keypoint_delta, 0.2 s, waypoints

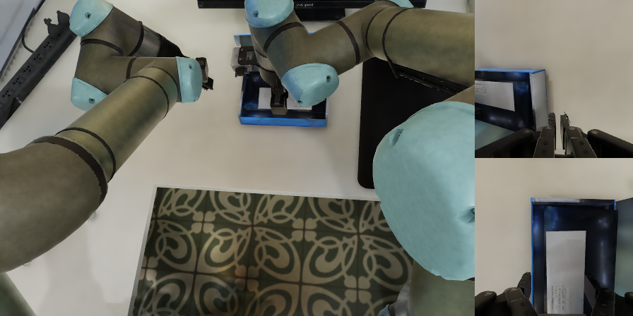R -29 820 499, 1 100 8, 13 -8 99, 64. L -201 803 540, 47 88 7, -87 46 17, 8. Camera 902, -15 91 39, 99 16 0

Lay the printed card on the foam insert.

R499495483499500495500499504
